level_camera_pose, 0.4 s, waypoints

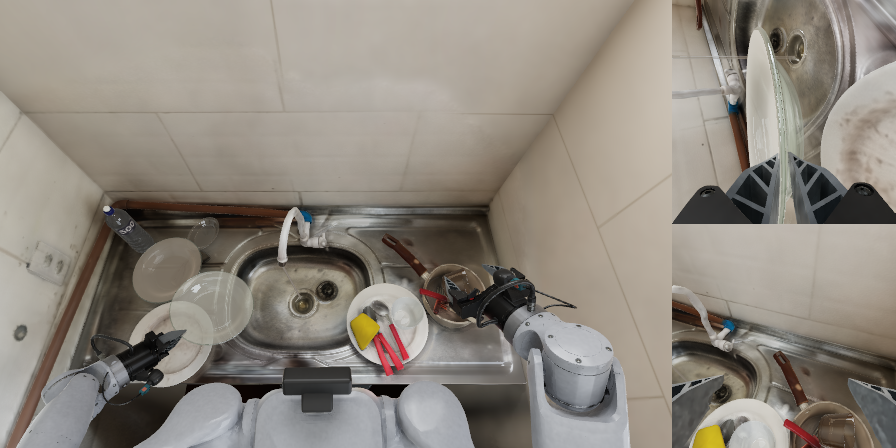R 263 672 254, -25 59 77, 95 0 31, 82. L -388 950 201, 56 51 65, -34 86 -38, 5. Camera 1082, 1 88 48, 100 -1 0
R566668313475559577595500531082 L403738300556551565466586462005

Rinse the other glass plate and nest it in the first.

L426740318569558544451581469000
